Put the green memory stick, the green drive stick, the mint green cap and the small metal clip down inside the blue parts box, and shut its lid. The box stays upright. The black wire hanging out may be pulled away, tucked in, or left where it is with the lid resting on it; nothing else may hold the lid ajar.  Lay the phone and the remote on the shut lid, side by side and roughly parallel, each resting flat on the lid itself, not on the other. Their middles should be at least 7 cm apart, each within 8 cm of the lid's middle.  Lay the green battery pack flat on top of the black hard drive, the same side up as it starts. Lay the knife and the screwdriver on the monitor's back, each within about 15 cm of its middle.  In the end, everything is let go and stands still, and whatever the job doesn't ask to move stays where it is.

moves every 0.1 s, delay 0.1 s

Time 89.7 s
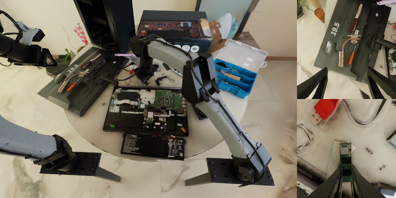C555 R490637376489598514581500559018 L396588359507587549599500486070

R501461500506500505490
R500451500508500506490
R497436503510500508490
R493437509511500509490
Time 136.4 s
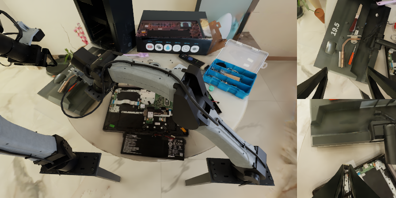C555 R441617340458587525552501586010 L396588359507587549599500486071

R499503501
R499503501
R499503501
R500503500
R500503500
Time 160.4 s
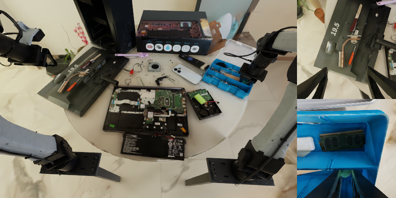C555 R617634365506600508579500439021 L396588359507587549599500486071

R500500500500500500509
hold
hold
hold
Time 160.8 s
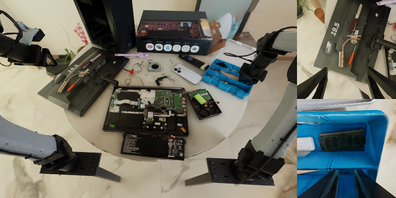C555 R617634365506600508579500439031 L396588359507587549599500486071

R500490500
R500481500
R500465500
R501450502
R510443504508499502500
R517441503513497504500
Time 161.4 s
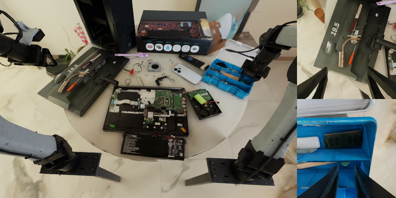C555 R618626367505600508579501439031 L396588359507587549599500486071

R525450502518496506509
R530458506523495507509
R528467511526493507510
R526473516528491507506
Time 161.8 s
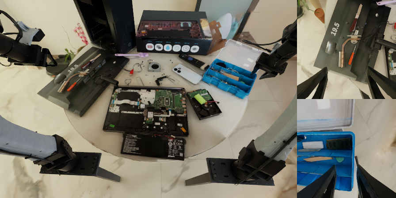C555 R628617365497597523579517441042 L396588359507587549599500486071

R524476517529490507509
R525474520530490507506
R526474521531490506508
R526476522531490506506
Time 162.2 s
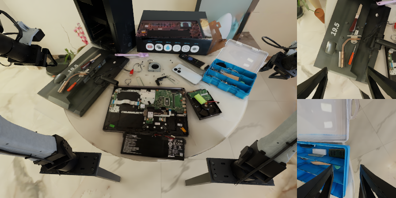C555 R637614367488588545579536451052 L396588359507587549599500486071

R525482524530490507509
R524489525529490508506
R524490528529490508507
R524485530530491506505
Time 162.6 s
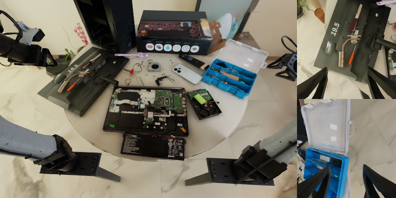C555 R646616371477574563577554465063 L396588359507587549599500486071

R524482532530491504500
R522482532530491504500
R522486534529492504500
R521489534528492505500
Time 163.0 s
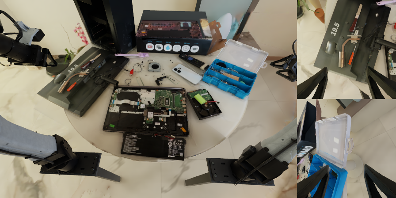C555 R653617379469556577574565483065 L396588359507587549599500486071

R521493535527493505500
R520493535526493505500
R515489527521495504500
R513486523519495503500
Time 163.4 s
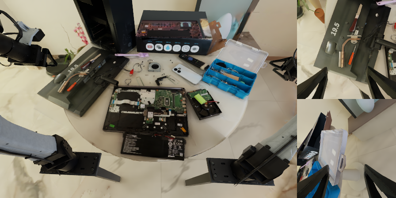C555 R659623388462538585570571500065 L396588359507587549599500486071

R511483520517496502500
R512483520516496501500
R510487517514497502500
R508488515512497502500
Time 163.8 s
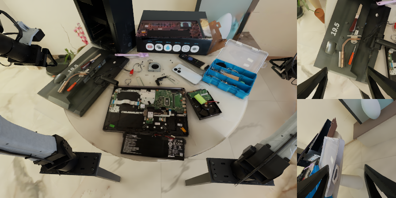C555 R662624392460527588568572509065 L396588359507587549599500486071

R505486511509497501500
R505484510509497500500
R505484510509497499500
R505487510509497499500
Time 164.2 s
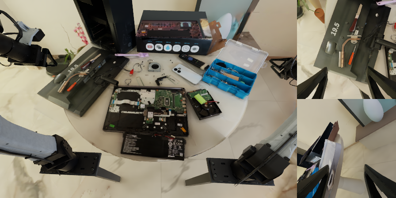C555 R664624395459521589567573514065 L396588359507587549599500486071

R505491510508497500500
R504491508507497500500
R503489506506498500500
R502486504505498499500
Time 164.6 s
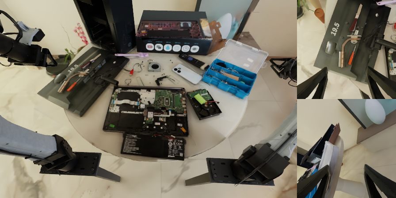C555 R665625396458517589565574517065 L396588359507587549599500486071

R501485504505498498500
R501487503504498498500
R501487503504498498500
R501490502503499498500
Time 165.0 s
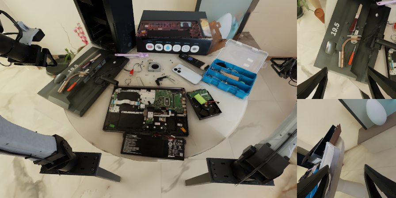C555 R665623397457515589566573519065 L396588359507587549599500486071

R500495501
hold
hold
hold
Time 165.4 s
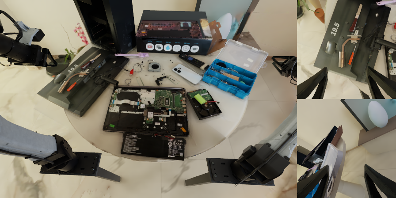C555 R665622397457514589566572521065 L396588359507587549599500486071

hold
R492500506
R484500512
R476500518
R471499523
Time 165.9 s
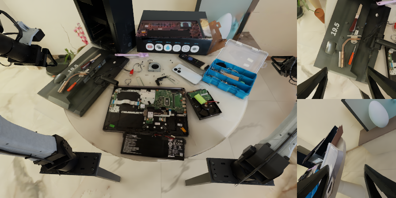C555 R662624399456514589565573521065 L396588359507587549599500486071

R473490522501500497500
R478482519503500494500
R487471509505499489495
R493462501507498485495
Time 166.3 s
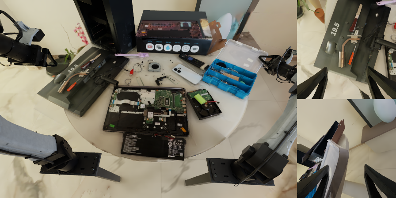C555 R653626405453515587564573523064 L396588359507587549599500486071

R496454495509497482500
R494453492510495480500
R491458488509494480500
R488465486509493481500
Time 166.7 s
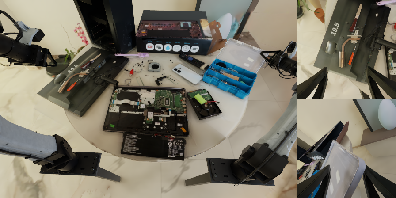C555 R651616404452516586574559531061 L396588359507587549599500486071

R485468483509492481500
R484468481509491482500
R483468479509491482500
R482468477509491482500
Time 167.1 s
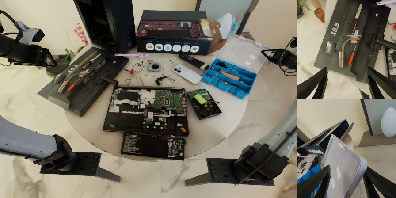C555 R648610400449519584581543539061 L396588359507587549599500486071

R480471476509491482500
R479473475509491482500
R478476474509490483500
R477478473509490483500
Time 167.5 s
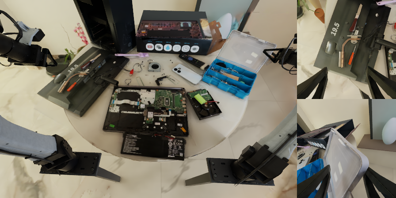C555 R644605395447522582584525548061 L396588359507587549599500486071

R476480472509490484500
R475481470509490484500
R475483470510491484500
R475484469510491484500
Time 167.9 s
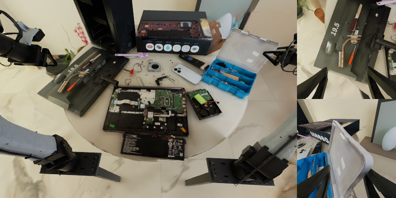C555 R639602389444524579583507556061 L396588359507587549599500486071

R475486469510493484500
R477487471510494483500
R478490471510496483500
R481491474510497482500
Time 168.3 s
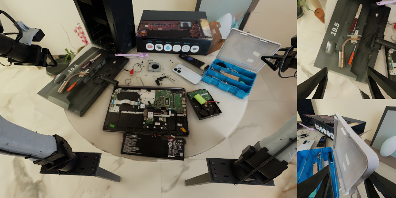C555 R632601381443526578579490561061 L396588359507587549599500486071

R483495475510499481500
R486497477510499479500
R487500477510500479500
R488502478510500478500
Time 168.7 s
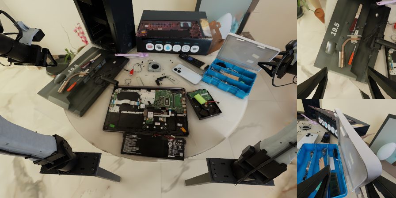C555 R626602374446528579575473561061 L396588359507587549599500486071

R488506477510500478500
R489508477510500478500
R490510478509501479500
R492512478507501479500
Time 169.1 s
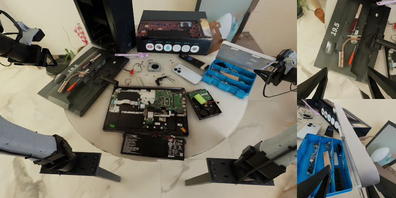C555 R621607366450530581568456558061 L396588359507587549599500486071

R493513479506502480500
R495514480506502481500
R495517479505503483500
R497517479504503483500
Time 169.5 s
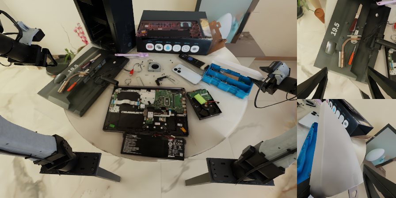C555 R618614360455534583561443556061 L396588359507587549599500486071

R500512479504503485500
R503506479504502487500
R508500479503502489500
R510497477502501492500
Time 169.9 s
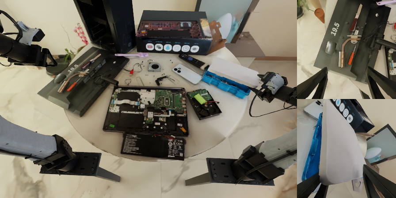C555 R618618354461536585555435552061 L396588359507587549599500486071

R511495476501501494500
R510494474
R509483476
R507472479
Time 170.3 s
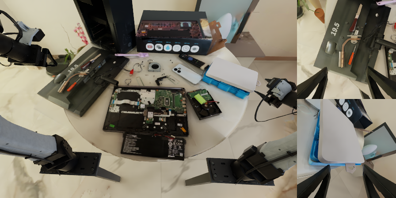C555 R624618348466538586553432550061 L396588359507587549599500486071

R503466483500497501500
R497465484500497502500
R491476487499497504500
R488486489499497505500
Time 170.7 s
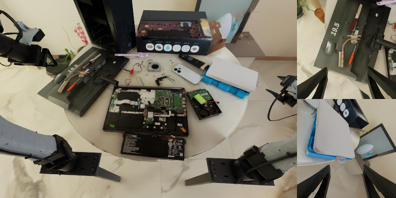C555 R629609345467537587550429550061 L396588359507587549599500486071

R488492492499498505500
R490493494499499504500
R493493495500499503500
R493493495
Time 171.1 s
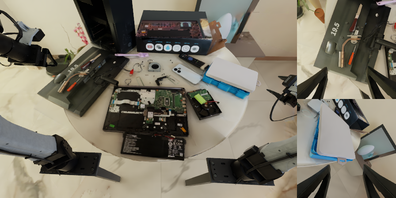C555 R627609344465538586551431551061 L396588359507587549599500486071

R494493496
R496494498
R498496499
hold
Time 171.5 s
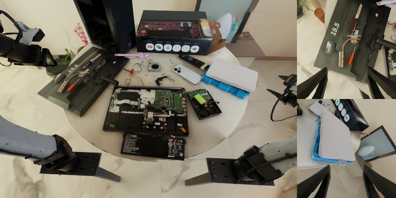C555 R626607343464537586552431551061 L396588359507587549599500486071

hold
hold
hold
R491501506495502499500
R481503512491503499500
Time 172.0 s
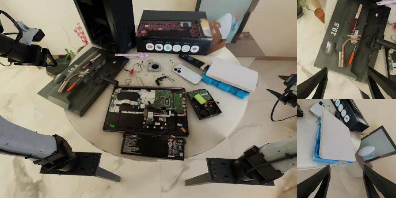C555 R626607343464537586552432551061 L396588359507587549599500486071

R470505518486505498505
R464510521481507499505
R471514519480509500500
R475516519479512500505
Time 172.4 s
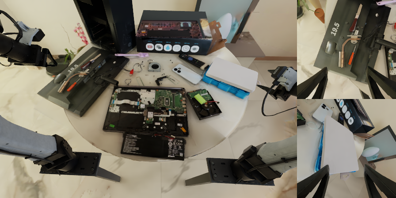C555 R613605350463547580550437560065 L396588359507587549599500486071

R476518519478513499505
R476518517479513499500
R475516518479514498505
R477513519479515497505
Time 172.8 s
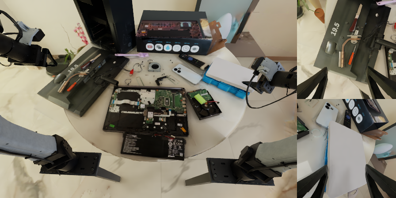C555 R601608356467562571553450568072 L396588359507587549599500486071

R479509519481514496500
R480507521481514496500
R479510520480515496500
R479514519479514497500
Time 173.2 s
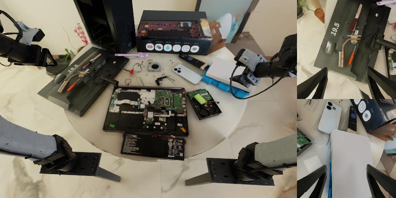C555 R590607363472573562555459573074 L396588359507587549599500486071

R477517518478514497509
R477518517478514496509
R477516516479513496500
R475516516479513495500
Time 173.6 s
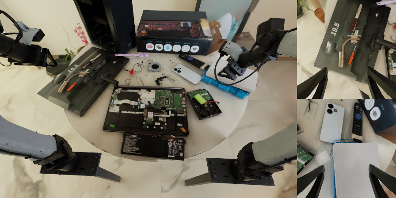C555 R579608370476584549559473576083 L396588359507587549599500486071

R475516516478513495500
R476516514480512495500
R474518513479512495509
R473520512479512495509
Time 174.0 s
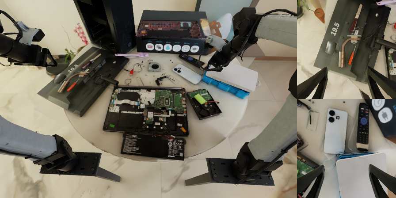C555 R569609377480592535563485576087 L396588359507587549599500486071

R473520513479511494505
R473528511481510494500
R476533508482509494500
R483533504485508495500
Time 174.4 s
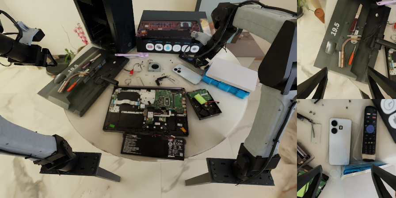C555 R558612385483596522567495574092 L396588359507587549599500486071

R488534503488507495500
R492532502492506495500
R493530504494504495500
R493528505496503495500
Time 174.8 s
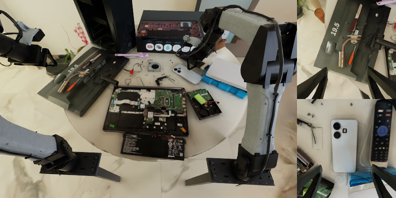C555 R554619386484598514570502571092 L396588359507587549599500486071

R495524506497502495500
R497523505498502495500
R498521506499502496500
R498522505500502496500
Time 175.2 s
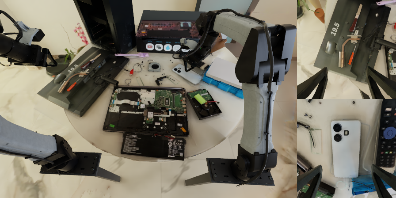C555 R552622386485598511571503570092 L396588359507587549599500486071

R497523506500502496500
R497525506500501496500
R497527504499501496500
R498526503498501495500
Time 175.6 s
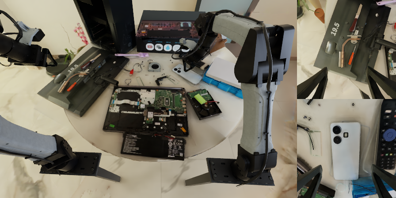C555 R552623388484598513571502570092 L396588359507587549599500486071

R500524501498501495500
R500522501498501495500
R500520501499501496500
R501519501499501496500
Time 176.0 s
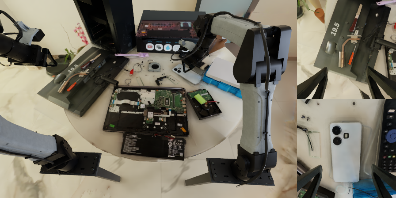C555 R551624388485598512571502570092 L396588359507587549599500486071

R501519501498501496500
R501517500498501496500
R501513500499501497500
R501505500
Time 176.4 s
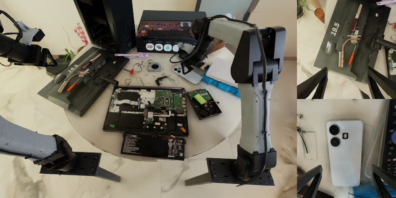C555 R551629388488599511572501570092 L396588359507587549599500486071

hold
R500497501
R500496501
R500496500
